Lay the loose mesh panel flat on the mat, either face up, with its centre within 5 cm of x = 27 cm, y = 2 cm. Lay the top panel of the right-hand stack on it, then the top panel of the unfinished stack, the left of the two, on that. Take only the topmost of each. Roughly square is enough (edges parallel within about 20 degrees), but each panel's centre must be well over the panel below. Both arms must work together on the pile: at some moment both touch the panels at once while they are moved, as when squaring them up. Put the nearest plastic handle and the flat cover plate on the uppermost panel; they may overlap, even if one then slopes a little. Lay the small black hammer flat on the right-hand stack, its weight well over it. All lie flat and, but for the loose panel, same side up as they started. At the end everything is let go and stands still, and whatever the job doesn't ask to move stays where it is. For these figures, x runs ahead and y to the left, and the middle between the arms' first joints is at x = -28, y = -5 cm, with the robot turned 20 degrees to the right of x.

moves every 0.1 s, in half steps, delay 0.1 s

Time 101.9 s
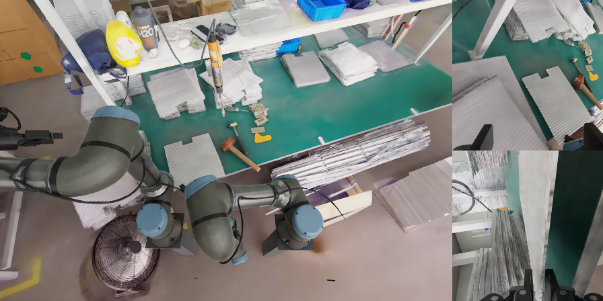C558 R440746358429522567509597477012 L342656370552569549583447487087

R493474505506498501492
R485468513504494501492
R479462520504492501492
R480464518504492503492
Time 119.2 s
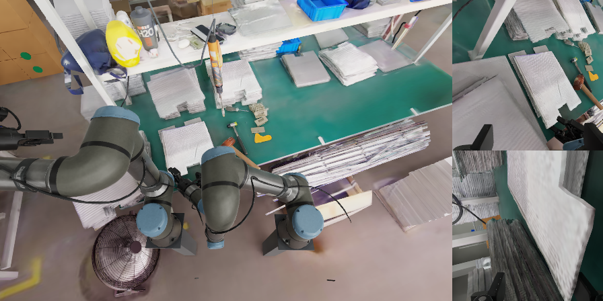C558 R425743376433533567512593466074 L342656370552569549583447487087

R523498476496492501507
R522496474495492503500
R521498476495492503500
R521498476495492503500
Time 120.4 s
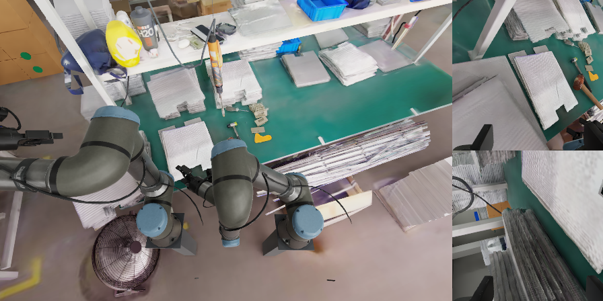C558 R437731371425529559511594468087 L342656370552569549583447487087

hold
R493500507
R472504529
R446508564
R424510603
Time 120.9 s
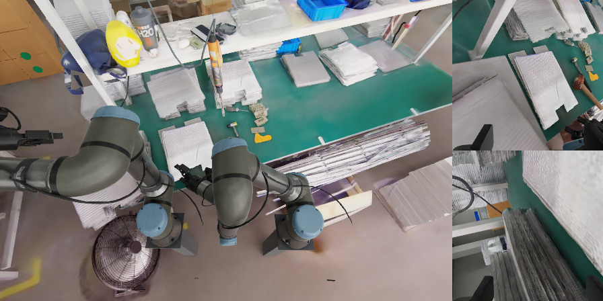C558 R433732376424529559511594468087 L342656370552569549583447487087

R414504641502502498500
R414494678
R426480709506500499500
R448466732508500500500
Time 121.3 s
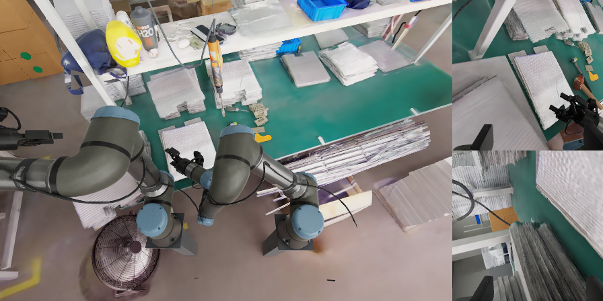C558 R419731401425528560511594469087 L342656370552569549583447487087

R473456738510500500500
R500450729510502500500
R518452700510500502500
R527460657508500500500
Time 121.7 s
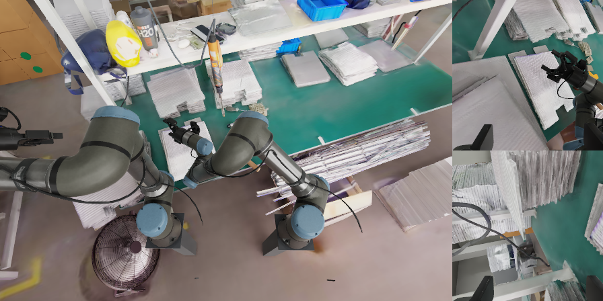C558 R415721448425523562510597476087 L342656370552569549583447487087

R523474599
R512488543
R504500511
hold
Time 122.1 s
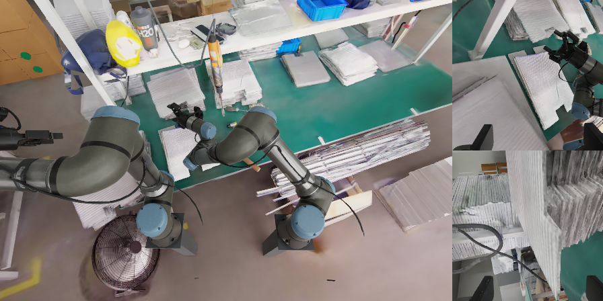C558 R417718460425522562511597478087 L342656370552569549583447487087

hold
hold
hold
R478504516
R441510547
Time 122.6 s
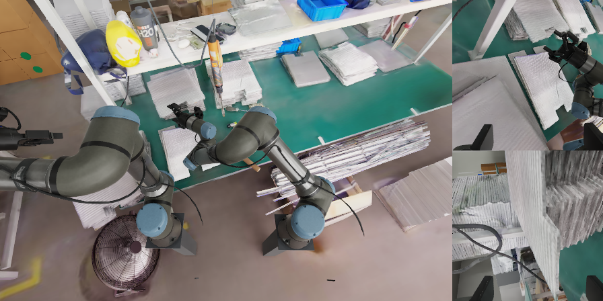C558 R417718460425523562511597478087 L342656370552569549583447487087

R429512559
R455508538
R488504510
hold
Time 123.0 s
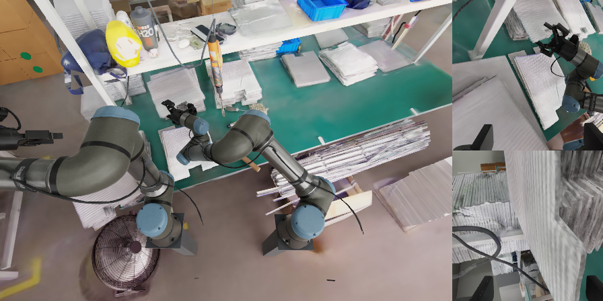C558 R408720468425523562511597478087 L342656370552569549583447487087

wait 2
R502482498505500503500
R505464497509500506500
R507466495509500506460
R507478493507500504460
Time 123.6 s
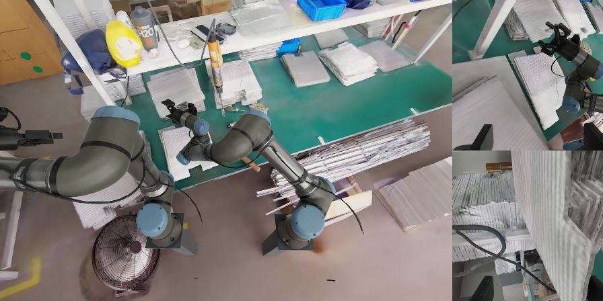C558 R408717468425519563509598481087 L342656370552569549583447487087

R506488493505500503460
R506486493507500504460
R506486493505500503460
R507490493507500504460
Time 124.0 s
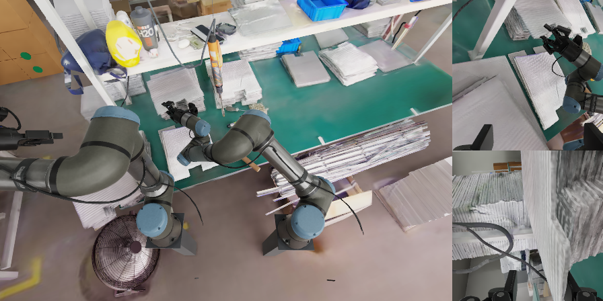C558 R410715467424515563507599485038 L342656370552569549583447487087

R507490493505500503470
R505488495507500504485
R508486491507500504494
R510472490513500507494
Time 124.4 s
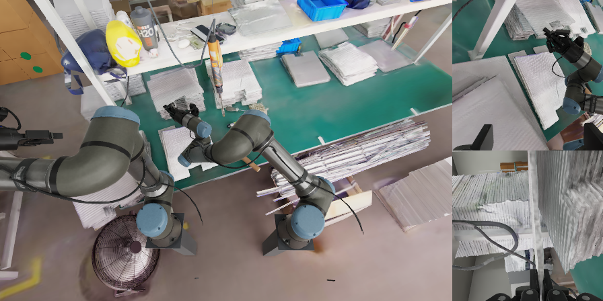C558 R411713466424511564505599489006 L342656370552569549583447487087

R515470487515500507494
R515464487515500507494
R510480492509500504494
R503488496
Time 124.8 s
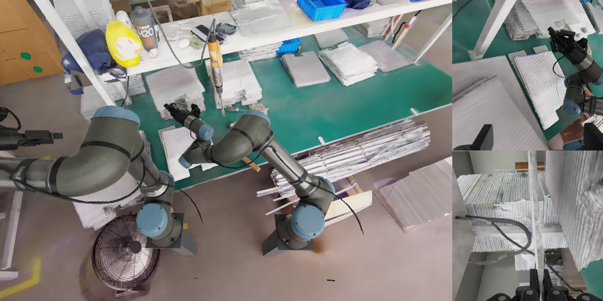C558 R413708463424503564501600497006 L342656370552569549583447487087

R500494500
hold
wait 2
R497498487
R489498453500502500494
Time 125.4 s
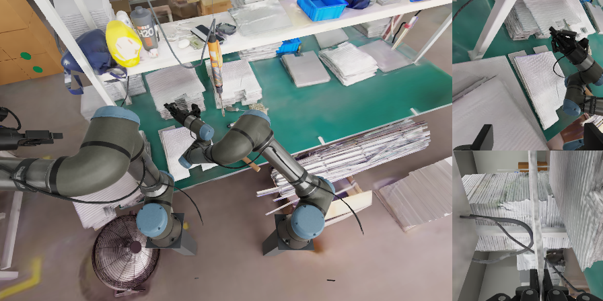C558 R414707463424502565501600498006 L342656370552569549583447487087

R483500403500506500494
R487498356500508500494
R499496324498508502494
R519492308498508502494
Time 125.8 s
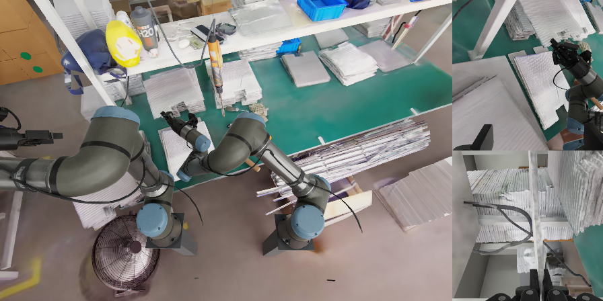C558 R412708444426502567501600498006 L342656370552569549583447487087

R542490305498510502494
R563488315500510502494
R577486336500510502494
R578486367500508502494
